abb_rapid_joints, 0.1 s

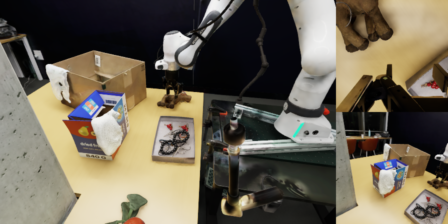R joints -33 35 16 -113 -20 146 -58, 579 -186 140, -1 -4 -100, -82 58 -1, 62. Camera 404 752 683, 17 -80 -57, -98 -21 0
MoveAbsJ [-33.2,35.3,15.6,-113.2,-20.4,146.4,-58.1], vmax, fine, tool0;
g_MoveTo 62.1;

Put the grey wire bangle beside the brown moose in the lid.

MoveAbsJ [-36.8,39.6,17.1,-105.9,-18.4,142.6,-64.9], vmax, fine, tool0;
g_MoveTo 61.9;
